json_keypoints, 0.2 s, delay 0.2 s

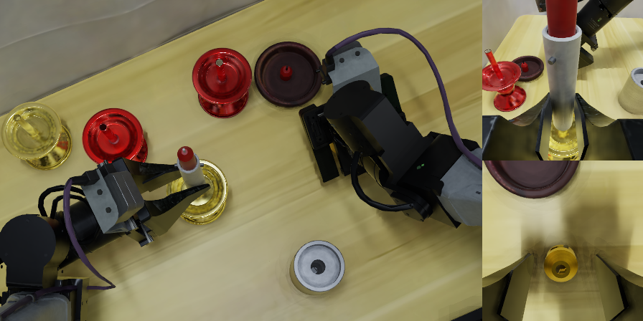R 304 -203 23, 63 1 -77, 3 -100 2, 69. L 303 5 128, 9 -99 6, -100 -9 2, 24. Camera 117 23 958, 22 -9 -97, -38 -92 0
{"right": {"points": [228.4, -203.5, 116.4, 303.0, -158.3, 22.7, 305.6, -247.1, 24.1]}, "left": {"points": [292.1, 124.5, 120.7, 281.1, 3.2, 128.0, 324.8, 7.2, 127.3]}}

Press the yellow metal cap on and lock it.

{"right": {"points": [228.4, -203.3, 116.4, 303.5, -179.9, 23.1, 304.9, -224.1, 23.6]}, "left": {"points": [292.2, 124.4, 120.7, 286.6, 3.6, 127.9, 319.6, 6.6, 127.4]}}
